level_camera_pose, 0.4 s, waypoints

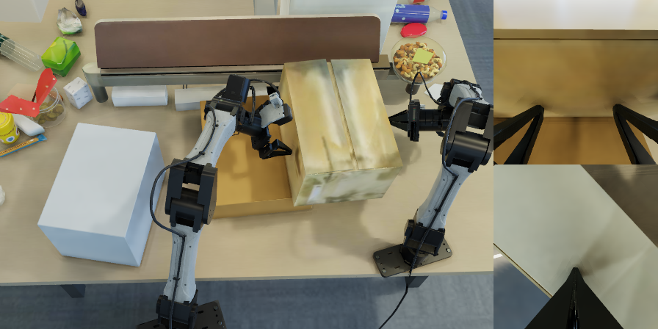R 363 1102 814, -96 21 16, 5 71 -70, 0. L 100 1110 771, 83 56 7, 10 -3 -99, 98. Camera 1276, 0 85 52, 100 0 0
R591776454404521516505571430000 L525778443583556507510497401098

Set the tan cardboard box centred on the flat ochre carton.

R577765450401516505507567426000 L528776438589546498498498400098
